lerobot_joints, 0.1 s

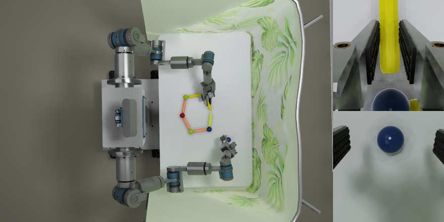R joints 145 -94 -92 -61 10 98 -29, 602 -170 69, 28 21 -94, 59 -80 0, 74. L joints 54 93 92 74 -30 -98 -123, 479 73 29, 14 -53 -84, -93 -37 7, 18. Camera 163 26 1991, 2 0 -100, 100 -2 2
{"right_j1.pos": 144.6, "right_j2.pos": -93.6, "right_j3.pos": -92.1, "right_j4.pos": -61.0, "right_j5.pos": 10.2, "right_j6.pos": 98.4, "right_j7.pos": -29.1, "right_grip.pos": 79, "left_j1.pos": 53.6, "left_j2.pos": 92.8, "left_j3.pos": 91.5, "left_j4.pos": 73.5, "left_j5.pos": -30.4, "left_j6.pos": -97.5, "left_j7.pos": -123.3, "left_grip.pos": 19}

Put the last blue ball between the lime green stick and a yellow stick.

{"right_j1.pos": 145.0, "right_j2.pos": -93.5, "right_j3.pos": -92.0, "right_j4.pos": -60.8, "right_j5.pos": 10.3, "right_j6.pos": 98.5, "right_j7.pos": -29.2, "right_grip.pos": 80, "left_j1.pos": 53.7, "left_j2.pos": 92.7, "left_j3.pos": 91.5, "left_j4.pos": 73.6, "left_j5.pos": -30.5, "left_j6.pos": -97.5, "left_j7.pos": -123.2, "left_grip.pos": 12}
